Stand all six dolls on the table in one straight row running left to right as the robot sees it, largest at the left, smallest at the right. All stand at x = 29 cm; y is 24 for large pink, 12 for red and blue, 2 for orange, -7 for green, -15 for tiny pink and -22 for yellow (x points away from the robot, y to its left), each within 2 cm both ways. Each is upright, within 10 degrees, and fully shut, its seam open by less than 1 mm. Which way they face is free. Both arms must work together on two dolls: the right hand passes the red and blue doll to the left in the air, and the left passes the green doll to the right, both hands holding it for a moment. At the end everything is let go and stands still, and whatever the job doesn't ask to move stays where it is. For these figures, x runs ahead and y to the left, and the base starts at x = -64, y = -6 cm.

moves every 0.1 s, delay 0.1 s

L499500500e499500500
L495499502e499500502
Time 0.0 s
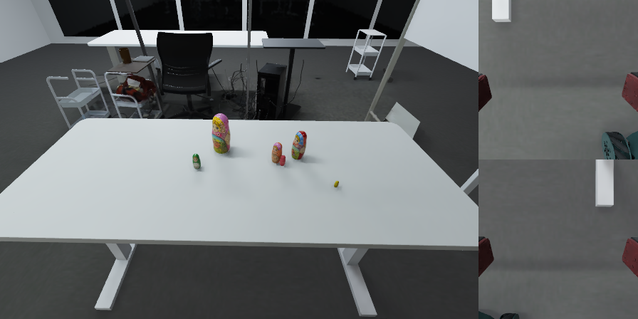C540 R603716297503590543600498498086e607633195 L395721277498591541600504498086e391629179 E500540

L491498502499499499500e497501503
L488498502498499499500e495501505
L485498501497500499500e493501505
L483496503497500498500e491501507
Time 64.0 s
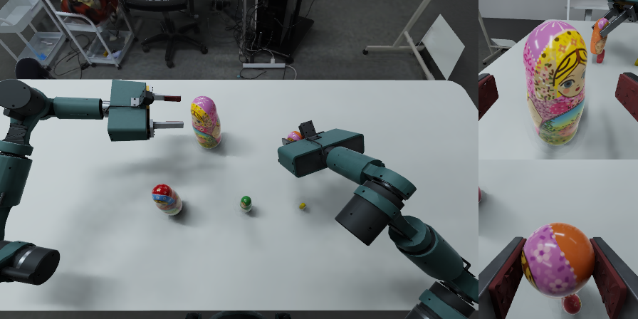C561 R534620330474567570594500535038e598619245 L465610343595526518519499402077e389611260 E500562

Re494501498
hold
hold
hold
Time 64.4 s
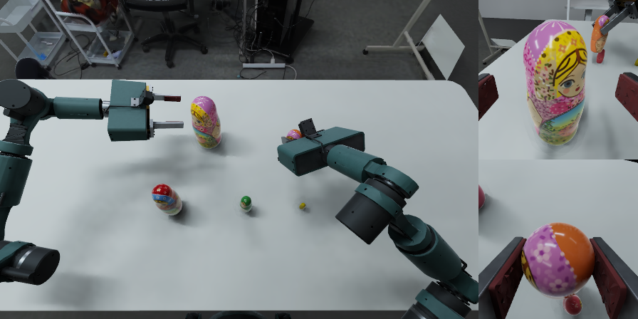C561 R533619330473567570593500536038e596619245 L465610343595526518519499402077e389611260 E500562

R486501495500496500490e497499501
R451504480500487500490e490498503
R416509459501478500490e482496504
R399512440501473500490e477495504
R403515430500473500490e475495504
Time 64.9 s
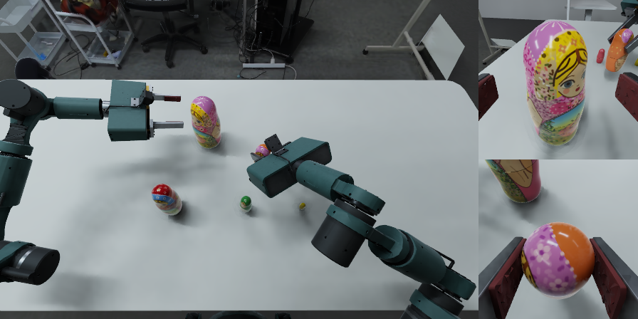C561 R508623317458567562582499557038e591618246 L464610343595526518519499402077e389611260 E500562

R423514435499477500490e479495503
R455509457499485499490e486496502
R484503483500494500490e495499501
R497500497
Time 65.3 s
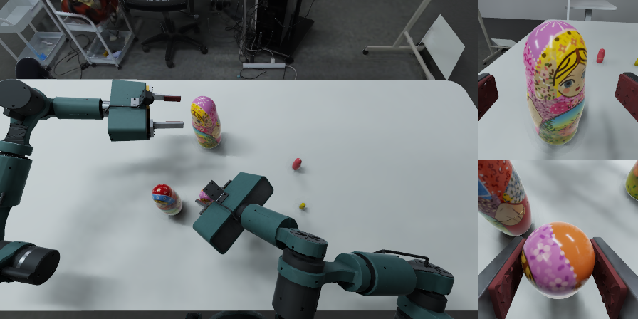C561 R480627295442567546563500578038e584616247 L464610343595526518519499402077e389611260 E500562

hold
hold
hold
R499506500
R498511500
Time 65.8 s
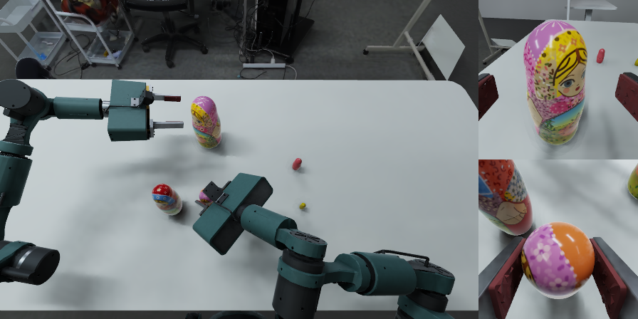C561 R480628294442567547563500578038e584617247 L464610343595526518519499402077e389611260 E500562

R498511500
R499507500e497505489
R500506500e496505489
R500503500500501500524
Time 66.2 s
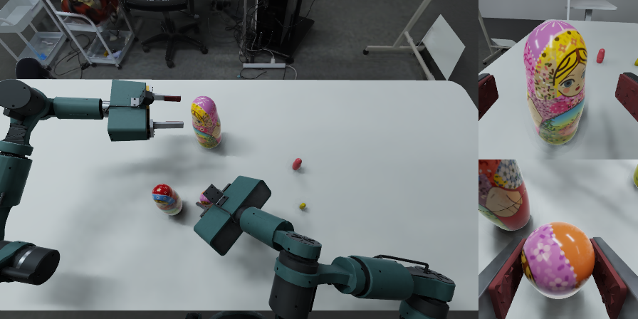C561 R480632295442567547563500578038e584618244 L464610343595526518519499402077e389611260 E500562

R500500500500500500524
R500500500500500500517
hold
hold
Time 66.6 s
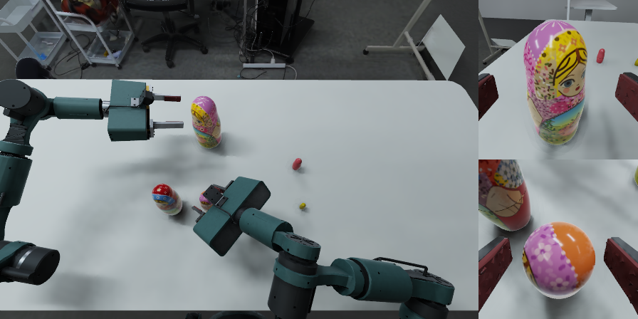C561 R480632295442567547563500578061e584619243 L464610343595526518519499402077e389611260 E500562

hold
R502495498
R504490496
R504488496
R504488496
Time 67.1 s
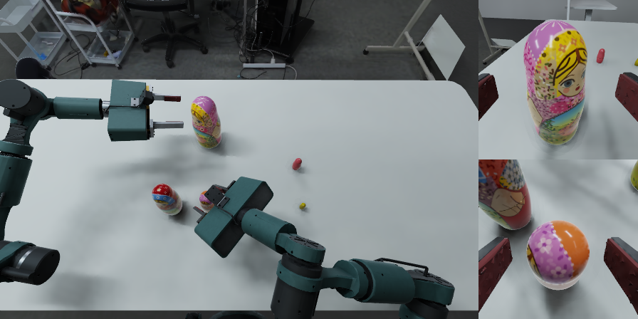C561 R481630294443567547563500577061e584619243 L464610343595526518519499402077e389611260 E500562

R505488496
R504488497
R504488497
R505488496
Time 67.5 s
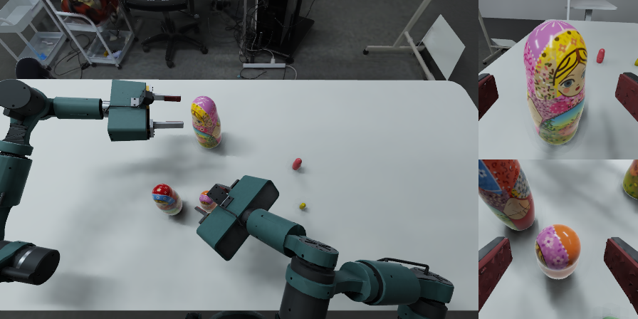C561 R483625292443567547564500577061e584618244 L464610343595526518519499402077e389611260 E500562

R505488496
R504488496
R504488496
R504489497
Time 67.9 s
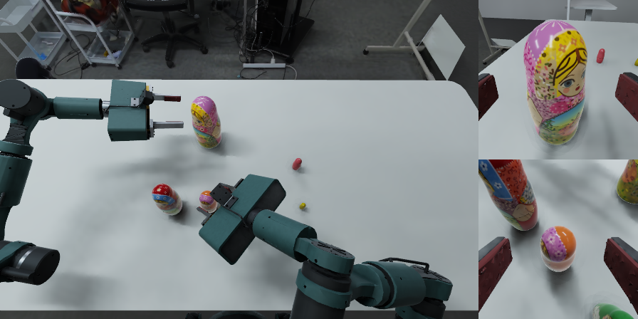C561 R485619290443567547564500577061e583617245 L464610343595526518519499402077e389611260 E500562

R502494498
hold
hold
hold
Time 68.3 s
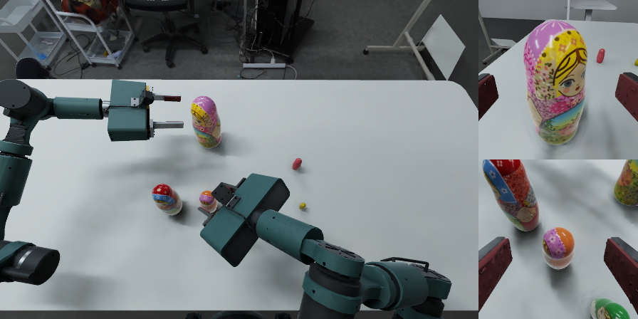C561 R486617290443567547564500577061e584617245 L464610343595526518519499402077e389611260 E500562

R512505508499503500500e509501501
R542518528498512500500e532505500
R577530547498522499500e557506496
R602533554499527499500e572503492
R610526549501528499500e576497488
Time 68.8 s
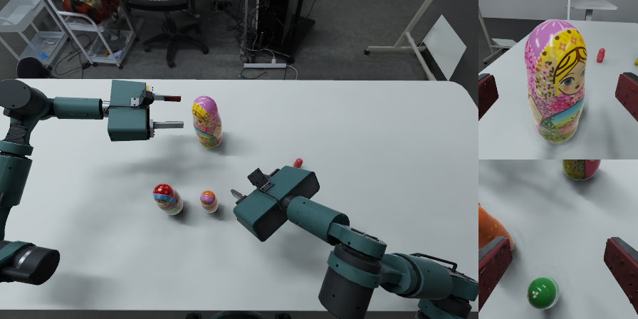C561 R509626304455568557580502560061e599619244 L464610343595526518519499402077e389611260 E500562

R597515536502523498500e563493487
R563506520502514498500e540493490
R525502507501505500500e516497495
R504501501
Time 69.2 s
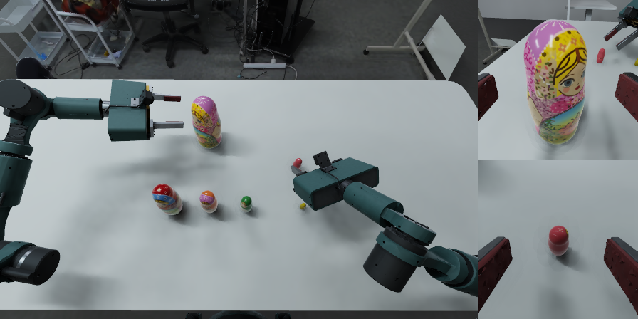C561 R544631317474567569594500535061e621617240 L465610344595526518519499402077e389611260 E500562

hold
hold
hold
R499501501500500500490
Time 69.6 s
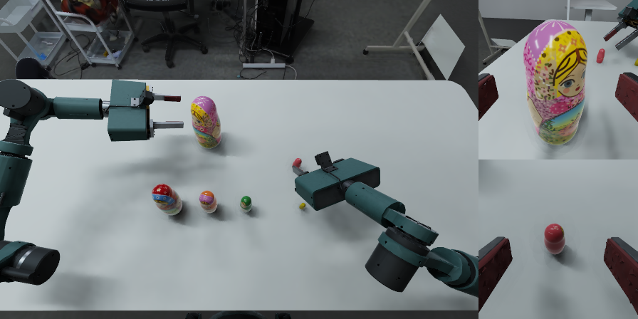C561 R544631317474567569594500535061e622617239 L464610343595526518519499402077e389611260 E500562

R497503503500500500490
R495506505
R495508506e490506495
R496509506e490506493
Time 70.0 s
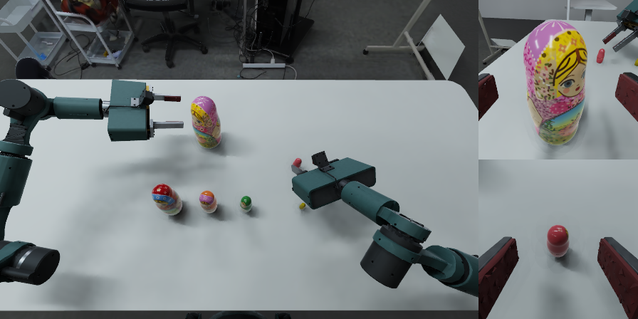C561 R542633318474567569593500536052e621617239 L464610343595526518519499402077e389611260 E500562

R496509507
R497506505
R498505504
R498507506
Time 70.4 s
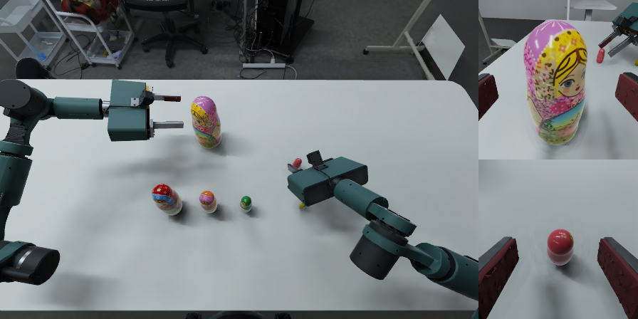C561 R541637321474567569594500535052e619619238 L464610343595526518519499402077e389611260 E500562

R498507506e492504496
R497506505e491505495
R498504503
R499503503
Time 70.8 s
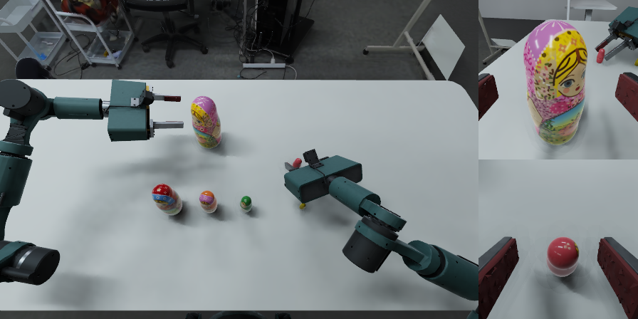C561 R540639323473567569593500535052e617620237 L464610343595526518519499402077e389611260 E500562

R499503503
R499502502500500500460
R499500501500500500460
R500500500500500500464
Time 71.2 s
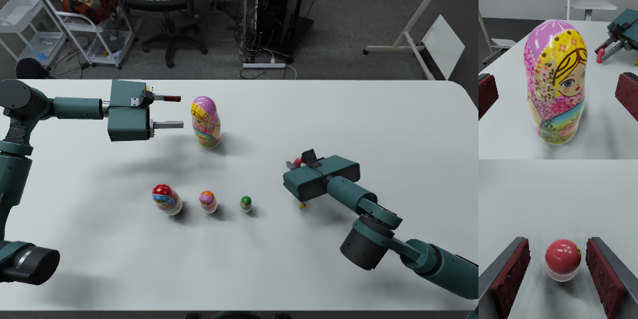C561 R540641324473567569593500535029e616620237 L464610343595526518519499402077e389611260 E500562

R500500500500500500480
R500500500500500500480
R500500500500500500480
R500497500
R500494500
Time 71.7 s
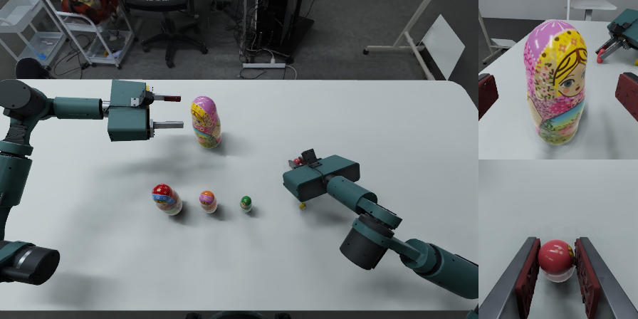C561 R539640324474567569594500535021e616620237 L464610343595526518519499402077e389611260 E500562

R500490500e492503499
R500487500e490503499
R499486500
R500492500
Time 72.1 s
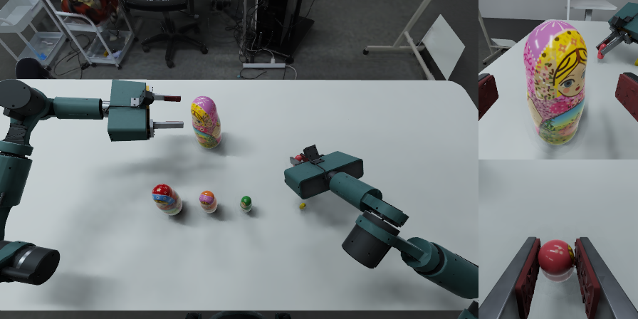C561 R540636324474567569593500535021e614620238 L464610343595526518519499402077e389611260 E500562

R500498500
hold
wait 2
R494499493501497499490e503499501
R480497475502490499490e511496501
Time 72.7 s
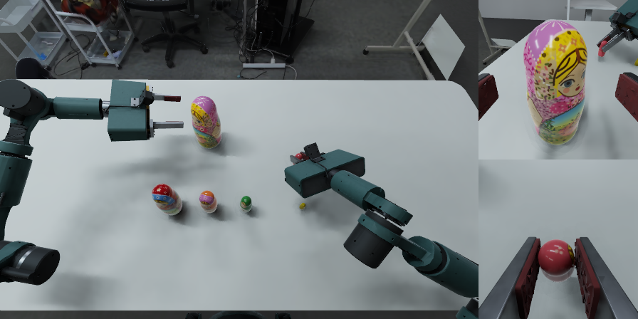C561 R539634323473567569593500536021e614620238 L464610343595526518519499402077e389611260 E500562

R467498453502482500490e520494501
R466504438500479500490e525492500
R474508437498481500490e522492500
R485506456498487500490e515495499
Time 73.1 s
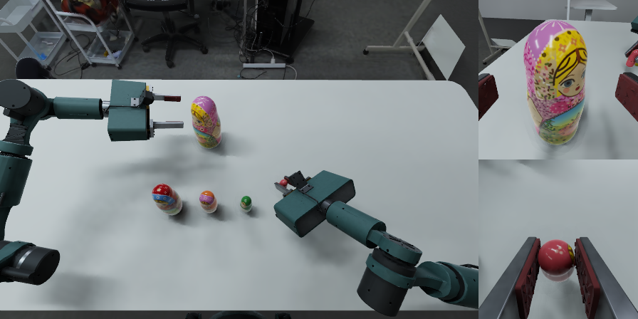C561 R526635302456566561581499559021e621618239 L464610343595526518519499402077e389611260 E500562

R495502483499495500490e505498500
R499500497
hold
hold
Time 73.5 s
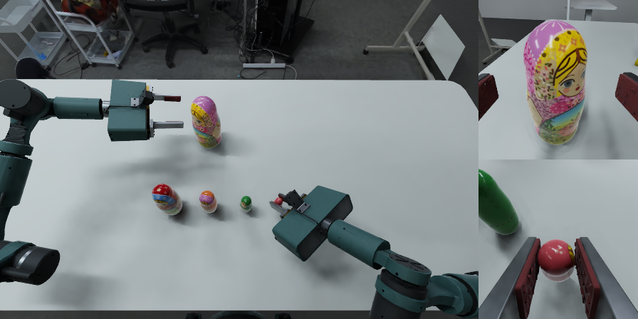C561 R523636294451567556576500565021e624616238 L464610343595526518519499402077e389611260 E500562

hold
R499506500
R498510500
R499511500
R499508500
R500507500e497505491
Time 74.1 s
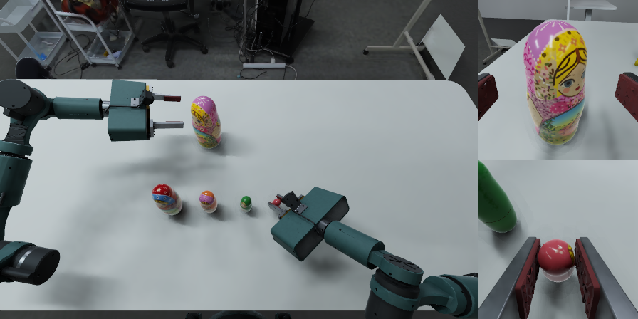C561 R522639294451567556575500566021e625617237 L464610343595526518519499402077e389611260 E500562

R500504500500500500522e497504492
R500501500500500500522
R500500500500500500514
hold
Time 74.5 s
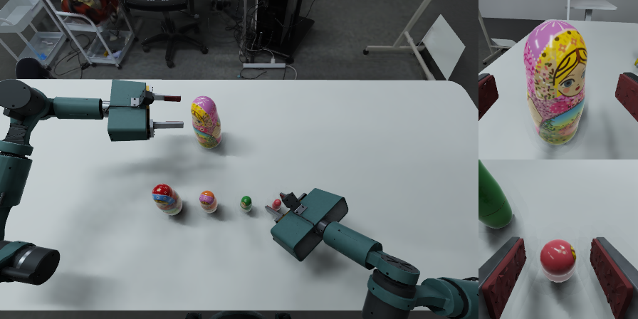C561 R523641295452567556576500565042e624618235 L464610343595526518519499402077e389611260 E500562

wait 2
R503495497
R505490494
R505489494
R506490494
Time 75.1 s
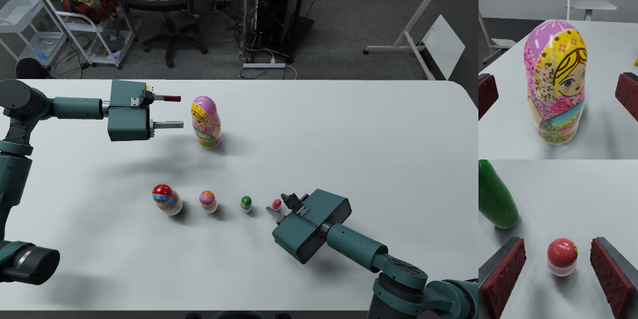C561 R524638293451567556576500565042e625618234 L464610343595526518519499402077e389611260 E500562

R506490494
R505490494
R503494497
hold
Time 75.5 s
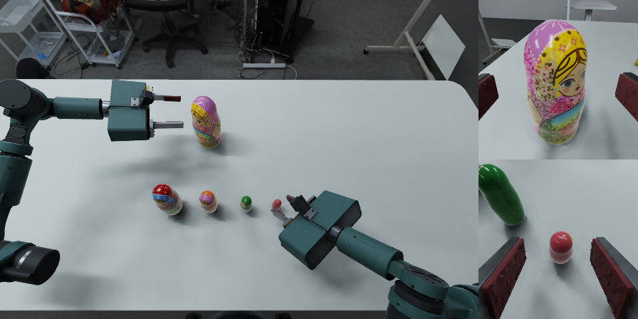C561 R526634290451567556576501566042e626617234 L464610343595526518519499402077e389611260 E500562

Re497502497
Re497502497
hold
hold
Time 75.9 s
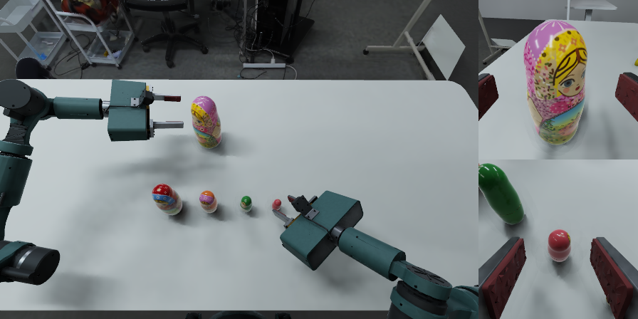C561 R526634290451567556576500566042e626618233 L464610343595526518519499402077e389611260 E500562

hold
R503496495e500501497
R511485484e504500494
R521474474e509500490
R528470471e511499487
R527473473e510499488
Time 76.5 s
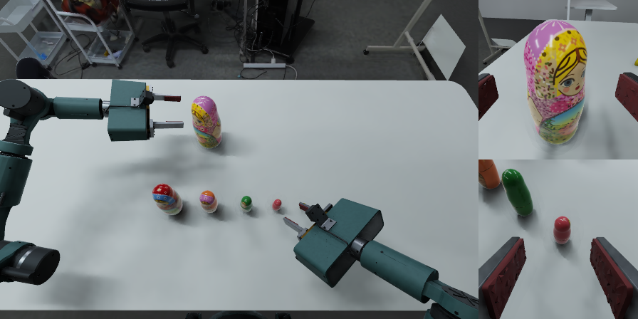C561 R532626282451567556576501566042e628618230 L464610343595526518519499402077e389611260 E500562

R519482482e506499493
R507493493e501500498
hold
hold
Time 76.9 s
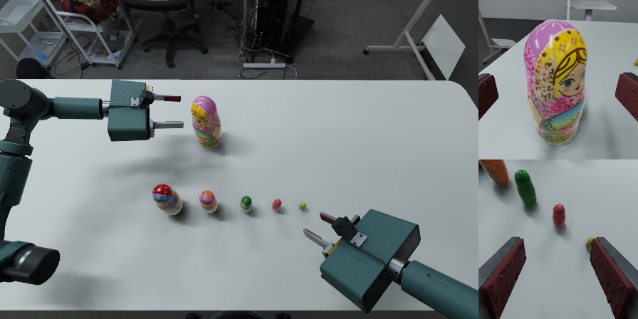C561 R539619276451567556576501565042e631617227 L464610343595526518519499402077e389611260 E500562

hold
hold
L505503501500500500510
L510507502500500500510
L511508503
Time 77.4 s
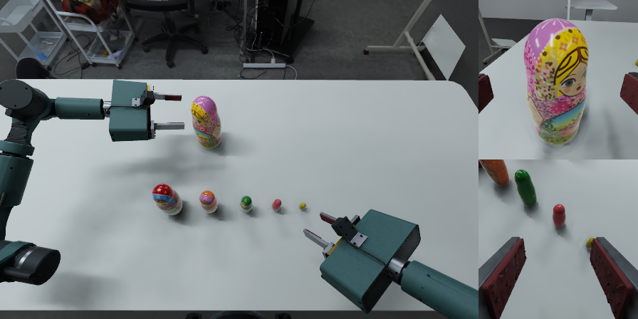C561 R539619276451567556576501565042e631617227 L465611344595526518519499402085e390611260 E500562

L511508503
L511507502
L511507502
L508505502
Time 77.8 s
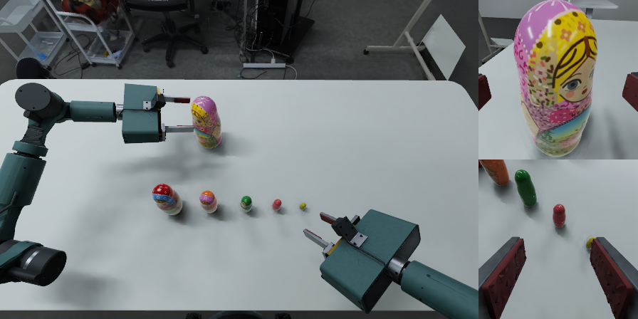C561 R539619276451567556576501565042e631617227 L470615345595526518519499402087e393612260 E500562

L508505502
L510507502
L511507502
L510506502
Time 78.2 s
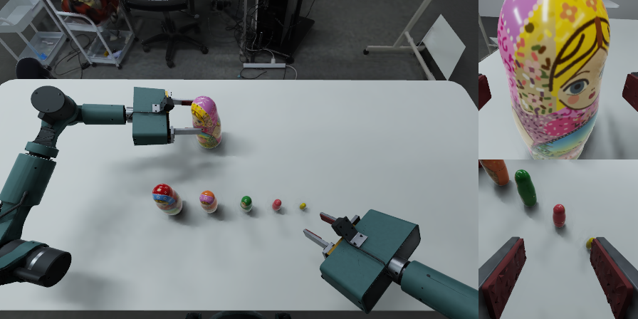C561 R539619276451567556576501565042e631617227 L474618345595526518519499402087e396612261 E500562

L509506502
L508505502
L507505502
L506504502
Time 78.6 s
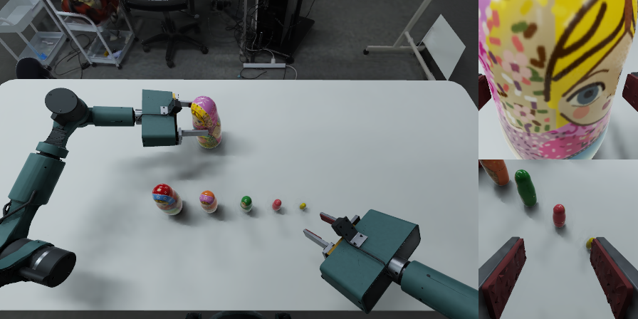C561 R539619276451567556576501565042e631617227 L478621346595526518519499402087e398612261 E500562

L504502501
L503502500
L504503501
L503501501500500500460
